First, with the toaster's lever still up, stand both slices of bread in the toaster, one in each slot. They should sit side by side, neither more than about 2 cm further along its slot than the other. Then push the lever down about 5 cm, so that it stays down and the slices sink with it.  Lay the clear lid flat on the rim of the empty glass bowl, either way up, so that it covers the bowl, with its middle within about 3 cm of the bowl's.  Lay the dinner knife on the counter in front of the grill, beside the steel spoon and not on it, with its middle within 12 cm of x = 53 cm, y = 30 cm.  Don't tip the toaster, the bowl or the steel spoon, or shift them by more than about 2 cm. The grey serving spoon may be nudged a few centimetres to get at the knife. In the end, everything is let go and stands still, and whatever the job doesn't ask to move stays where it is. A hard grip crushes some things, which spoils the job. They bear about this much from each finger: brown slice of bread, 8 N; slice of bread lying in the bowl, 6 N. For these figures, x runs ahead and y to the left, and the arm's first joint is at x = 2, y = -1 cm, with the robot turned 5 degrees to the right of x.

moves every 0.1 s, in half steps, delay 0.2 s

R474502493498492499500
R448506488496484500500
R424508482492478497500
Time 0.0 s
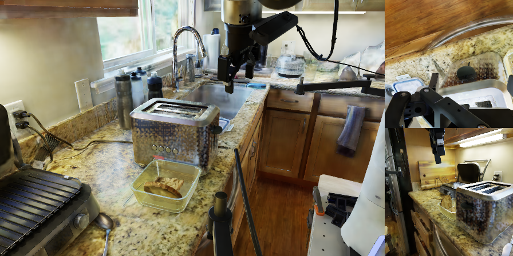C524 R531548416510596525432525431088e631471346

R408508481490474496500
R398506482488472497500
R393506482488472497500
R393506482486472496500
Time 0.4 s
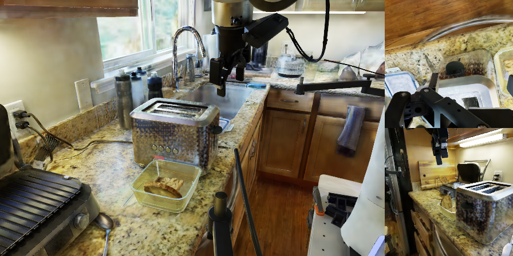C524 R523549414508596525439525425088e627470350

R391506480486472496500
R393506479485472498500
R393506479487472499500
R399506480487474499500
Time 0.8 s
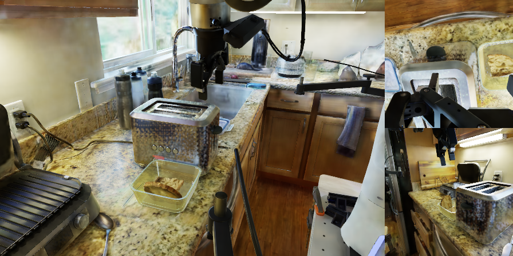C524 R510550411507597522450523417088e618467356

R406504483487476499500
R417502485489480498500
R438500489491484499500
R449498491491486499500
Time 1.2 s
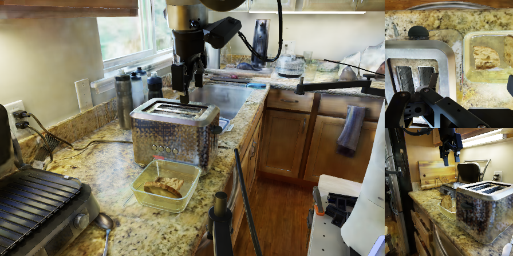C524 R498552408506598519460520411088e609466361

R456496491493488500500
R459494490493490500500
R462496490493490500500
R464496489493490500500
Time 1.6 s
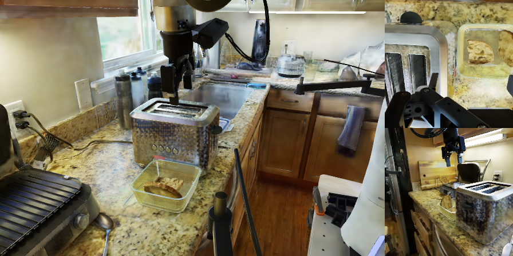C524 R492552407505598518465518408088e603466364

R466498490493490500500
R466496490493490500500
R468496491493492500500
R474496493494494498500
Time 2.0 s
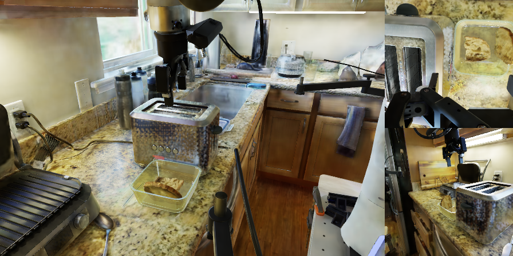C524 R489553407505598517468517407088e601466365

R478496493494496498500
R484496492494496498500
R487494494494496498500
R490494494496496500500
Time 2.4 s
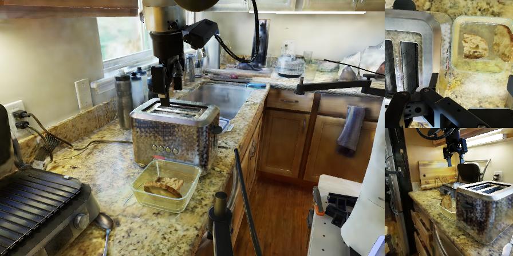C524 R487553406504599516469517406088e599467366

R490492494496496500500
R494494494
R496496495
hold
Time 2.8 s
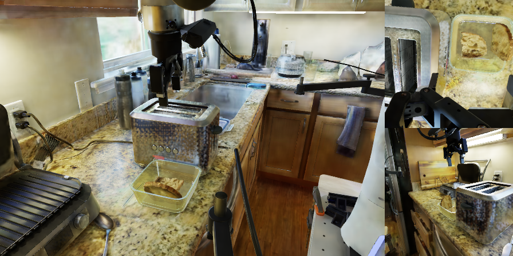C524 R486552406504599515470516406088e598467367

hold
hold
hold
hold
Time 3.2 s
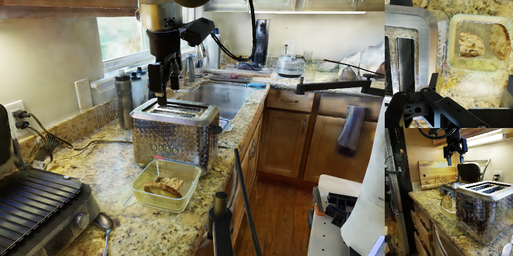C524 R485552405504599514471515405088e598467367

hold
R496522483504500498460
R489544465509500496460
R485564450514500497460
R483578444518500497465
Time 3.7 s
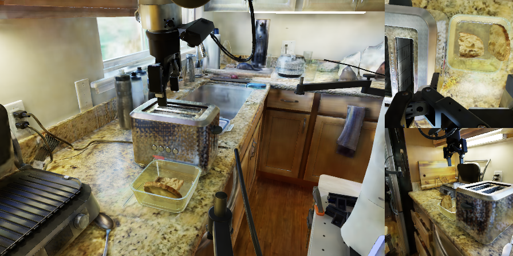C524 R485553404505599514472515405080e597467367

R480582447523500498475
R480582449524500499484
R478580453523500501494
R478580453522500502500
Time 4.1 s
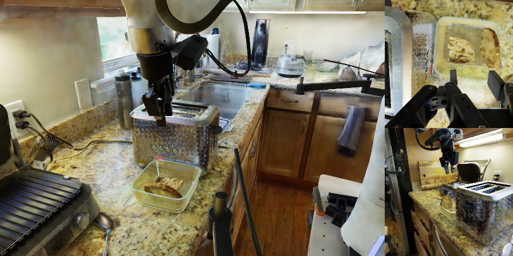C524 R483563394509598519475521405042e593468367

R478578453522500502500
R476578452522500502500
R475582453522500502500
R476586456519500503500
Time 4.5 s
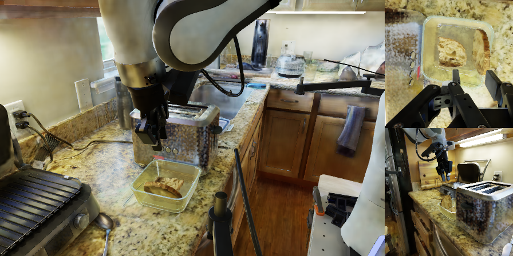C524 R480574385511596527477529407039e586469368

R478588474517500504500
R480584490514500504500
R483564501510500506500
R486554510507500507500
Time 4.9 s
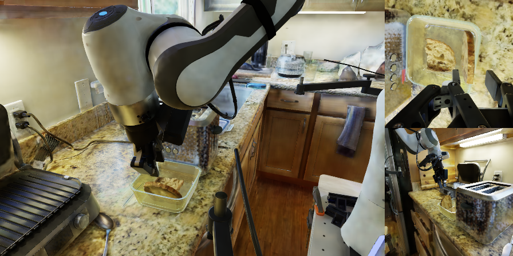C524 R479586378513593535478537410039e578472369

R489544517507500507500
R493538519506500509500
R496534521505502508500
R498528518505502508500
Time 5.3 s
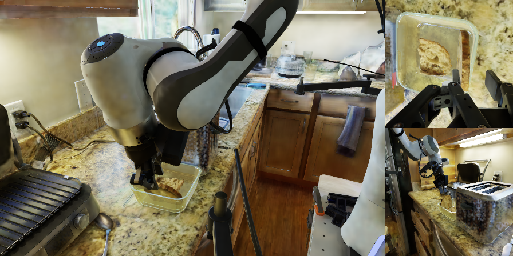C524 R478594379513592536479538410039e573475371

R499526516505500508500
R499524516505500508500
R500524514505500508500
R501526517506500509500
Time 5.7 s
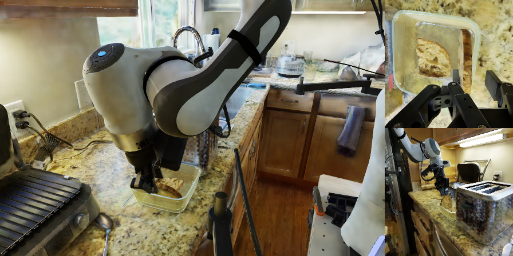C524 R478598380514592536478538410039e571476372

R501526517506500509500
R501522513505500508500
R501516510505500508500
R501510510505500508500
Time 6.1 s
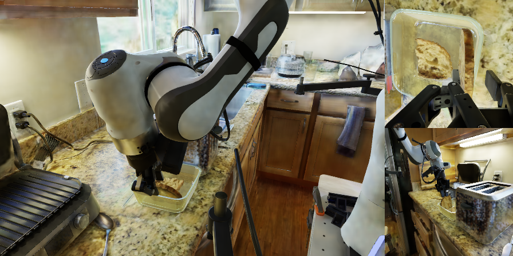C524 R478600381514592536478539410039e570476372

R499506509505500508500
R499506509505500508500
R499506509505500508500
R503506507506500506500
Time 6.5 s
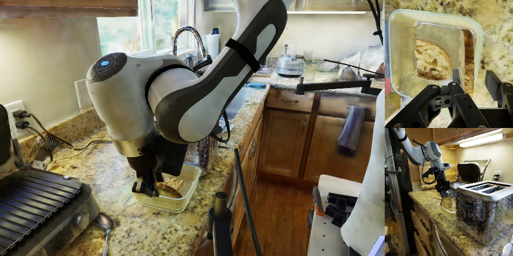C524 R478601382513592536478539410039e570477373

R504502505
R503498502
R503494499
R503494499
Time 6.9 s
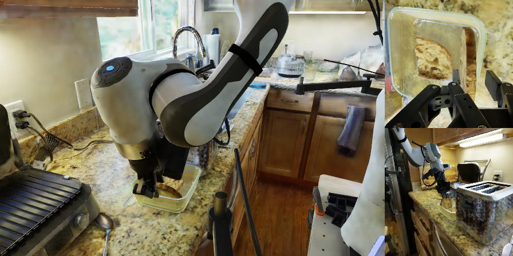C524 R478602383511592538477540411039e570476373

R503492499
R503494499
R501496498
hold
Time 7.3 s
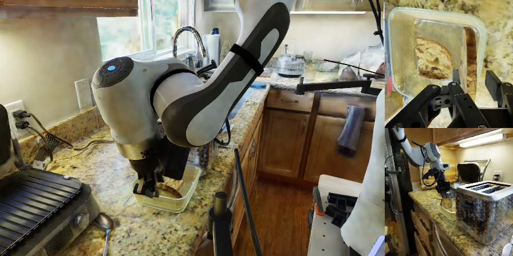C524 R478602383511592538476540411039e570476372

hold
hold
hold
hold
